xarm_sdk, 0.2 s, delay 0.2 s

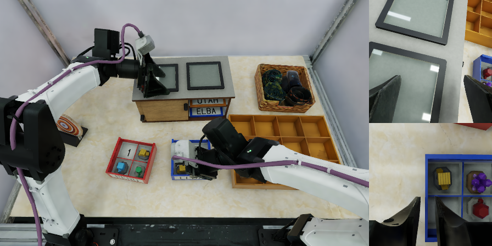R 186 -11 84, 0 73 -68, 100 3 2, 18. L 456 75 185, 17 -94 -31, -96 -23 17, 86. Camera -5 -5 709, 50 2 -87, 0 -100 -2
right.set_servo_cartesian([185.9, -10.9, 83.5, 178.1, -47.2, 92.9])
right.set_gripper_position(172)
left.set_servo_cartesian([455.8, 74.6, 184.7, 150.8, -69.5, -49.0])
left.set_gripper_position(841)

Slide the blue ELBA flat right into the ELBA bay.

right.set_servo_cartesian([185.9, -4.0, 42.6, 178.6, -46.7, 91.3])
right.set_gripper_position(176)
left.set_servo_cartesian([490.6, 78.0, 208.8, 152.3, -69.0, -49.1])
left.set_gripper_position(850)
